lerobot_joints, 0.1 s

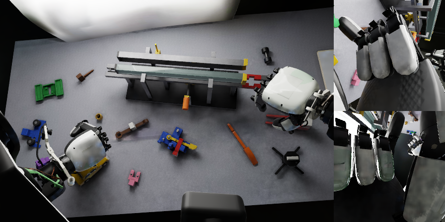R joints -26 -29 41 -63 17 0, 343 -138 168, -45 54 -71, -73 -69 -5, 30, tips 48 100 69, 50 47 74, 23 76 8, 36 74 -7, 49 74 -22. L joints 105 -49 50 -1 -88 117, 286 350 68, 26 13 -96, 49 -87 1, 7, tips 27 -95 61, 26 -61 63, 13 -81 3, 28 -79 -10, 44 -78 -23. Camera 142 22 852, 28 12 -95, 7 -99 -11
{"right_j1.pos": -26.5, "right_j2.pos": -28.5, "right_j3.pos": 41.2, "right_j4.pos": -63.4, "right_j5.pos": 16.9, "right_j6.pos": -0.1, "right_grip.pos": 31, "right_thumb_x.pos": 48.3, "right_thumb_y.pos": 100.4, "right_thumb_z.pos": 68.8, "right_index_x.pos": 50.2, "right_index_y.pos": 46.7, "right_index_z.pos": 74.0, "right_middle_x.pos": 23.2, "right_middle_y.pos": 75.7, "right_middle_z.pos": 8.3, "right_ring_x.pos": 35.7, "right_ring_y.pos": 74.4, "right_ring_z.pos": -7.2, "right_little_x.pos": 48.9, "right_little_y.pos": 74.5, "right_little_z.pos": -22.2, "left_j1.pos": 105.1, "left_j2.pos": -48.6, "left_j3.pos": 49.9, "left_j4.pos": -0.9, "left_j5.pos": -88.4, "left_j6.pos": 117.3, "left_grip.pos": 8, "left_thumb_x.pos": 27.4, "left_thumb_y.pos": -95.2, "left_thumb_z.pos": 60.7, "left_index_x.pos": 25.6, "left_index_y.pos": -61.0, "left_index_z.pos": 63.4, "left_middle_x.pos": 12.8, "left_middle_y.pos": -80.7, "left_middle_z.pos": 2.5, "left_ring_x.pos": 28.4, "left_ring_y.pos": -79.3, "left_ring_z.pos": -10.2, "left_little_x.pos": 44.1, "left_little_y.pos": -78.0, "left_little_z.pos": -23.0}

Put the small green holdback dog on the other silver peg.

{"right_j1.pos": -26.5, "right_j2.pos": -28.5, "right_j3.pos": 41.2, "right_j4.pos": -63.4, "right_j5.pos": 16.9, "right_j6.pos": -0.1, "right_grip.pos": 37, "right_thumb_x.pos": 48.3, "right_thumb_y.pos": 99.5, "right_thumb_z.pos": 68.6, "right_index_x.pos": 50.2, "right_index_y.pos": 47.2, "right_index_z.pos": 73.8, "right_middle_x.pos": 23.2, "right_middle_y.pos": 75.7, "right_middle_z.pos": 8.3, "right_ring_x.pos": 35.7, "right_ring_y.pos": 74.4, "right_ring_z.pos": -7.2, "right_little_x.pos": 48.9, "right_little_y.pos": 74.5, "right_little_z.pos": -22.2, "left_j1.pos": 104.4, "left_j2.pos": -48.7, "left_j3.pos": 48.5, "left_j4.pos": 3.4, "left_j5.pos": -88.7, "left_j6.pos": 120.8, "left_grip.pos": 0, "left_thumb_x.pos": 27.4, "left_thumb_y.pos": -95.3, "left_thumb_z.pos": 60.7, "left_index_x.pos": 25.6, "left_index_y.pos": -61.0, "left_index_z.pos": 63.4, "left_middle_x.pos": 12.8, "left_middle_y.pos": -80.7, "left_middle_z.pos": 2.5, "left_ring_x.pos": 28.4, "left_ring_y.pos": -79.3, "left_ring_z.pos": -10.2, "left_little_x.pos": 44.1, "left_little_y.pos": -78.0, "left_little_z.pos": -23.0}
